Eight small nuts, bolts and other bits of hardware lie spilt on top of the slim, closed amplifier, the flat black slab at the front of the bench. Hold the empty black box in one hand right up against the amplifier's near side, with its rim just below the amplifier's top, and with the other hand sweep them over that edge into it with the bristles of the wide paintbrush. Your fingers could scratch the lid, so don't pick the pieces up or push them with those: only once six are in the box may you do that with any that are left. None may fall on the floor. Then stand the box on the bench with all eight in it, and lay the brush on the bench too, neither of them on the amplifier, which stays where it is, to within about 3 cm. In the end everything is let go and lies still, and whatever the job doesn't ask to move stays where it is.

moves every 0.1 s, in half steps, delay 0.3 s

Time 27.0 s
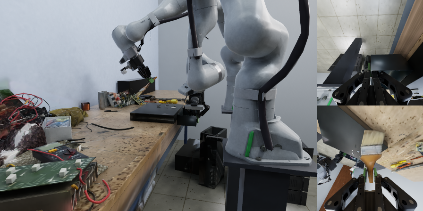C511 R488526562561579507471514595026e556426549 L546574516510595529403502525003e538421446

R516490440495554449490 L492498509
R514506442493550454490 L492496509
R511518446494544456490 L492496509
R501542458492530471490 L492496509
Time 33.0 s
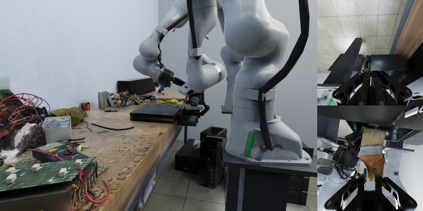C511 R543532530587539469527517595026e563419549 L546574516510595529403502525003e538421446

R449468549504498505490 L492496509
R408476579504502505490 L492496509
R373490606503506503490 L492496509
R354502619504508501490 L492496509
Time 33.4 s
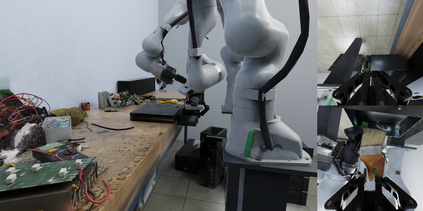C511 R543528530586541468527517595026e566417551 L546574516510595529403502525003e538421446

R349518622504506499490 L492496509
R348530620504502499490 L492496509
R349536616501500497490 L492496509
R347538615501500497490 L492496509
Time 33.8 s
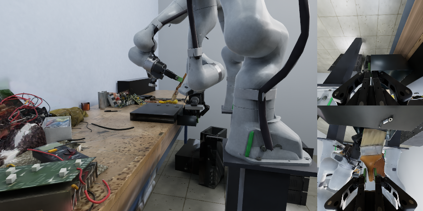C511 R524524543581545461535517592026e559423555 L546574516510595529403502525003e538421446

R388540582 L492496509
R430544549499494496490 L492496509
R467542520497492497490 L492496509
R486534503497492497490 L492496509
